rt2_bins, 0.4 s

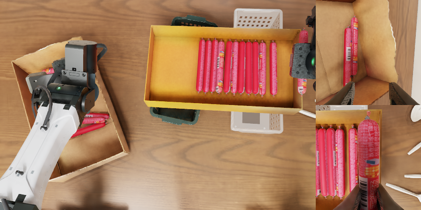R 390 -258 212, 38 0 -93, -5 -100 -2, 16. L 392 299 156, 49 52 -70, 77 11 63, 36. Camera 144 -3 875, 21 9 -97, 2 -100 -9

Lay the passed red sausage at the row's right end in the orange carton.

0 128 128 128 129 128 128 228 128 128 128 127 127 127 156
